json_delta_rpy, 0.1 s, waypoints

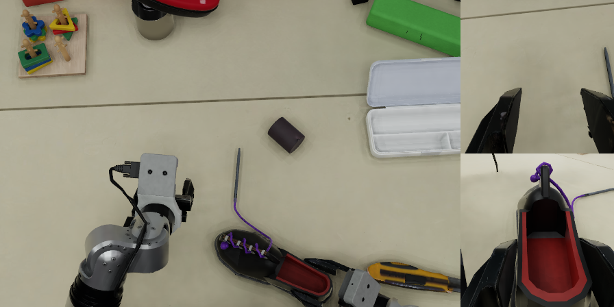R 201 -88 36, 46 87 -18, 88 -47 0, 49. L 343 115 97, 73 -9 -68, -12 -99 0, 49. Camera 66 31 930, 36 -1 -93, -3 -100 0

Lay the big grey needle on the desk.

{"right": {"position": {"x": 0.5, "y": 0.2, "z": 0.6}, "rotation": {"roll": -0.1, "pitch": 0.1, "yaw": -0.5}, "grip": 0.86}, "left": {"position": {"x": 0.0, "y": -0.3, "z": 0.1}, "rotation": {"roll": 0.3, "pitch": 0.2, "yaw": 0.2}, "grip": 0.61}}
